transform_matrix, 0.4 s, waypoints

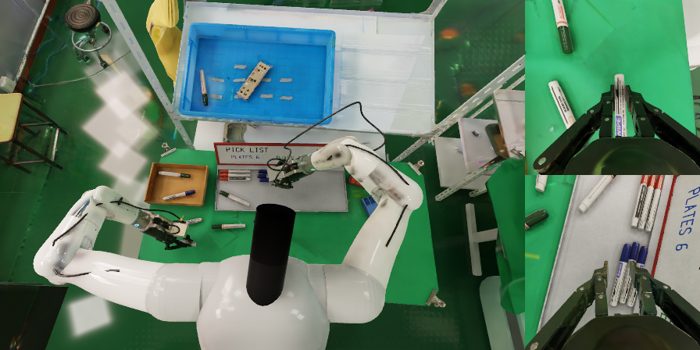R 414 -45 99, 5 46 -88, 95 25 19, 32. L 160 297 48, -20 -45 -87, -98 14 16, 17. Camera 32 10 1247, 33 -1 -94, 1 -100 1
right matrix: -0.310 0.949 0.054 0.414 0.850 0.251 0.464 -0.045 0.427 0.190 -0.884 0.099; gripper: 0.032
left matrix: -0.054 -0.977 -0.204 0.160 -0.882 0.143 -0.450 0.297 0.469 0.156 -0.870 0.048; gripper: 0.017

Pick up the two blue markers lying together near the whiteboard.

right matrix: -0.671 0.732 0.118 0.399 0.517 0.348 0.782 -0.040 0.532 0.586 -0.611 0.182; gripper: 0.034
left matrix: 0.224 -0.975 -0.009 0.189 -0.892 -0.201 -0.404 0.390 0.392 0.098 -0.915 0.071; gripper: 0.000
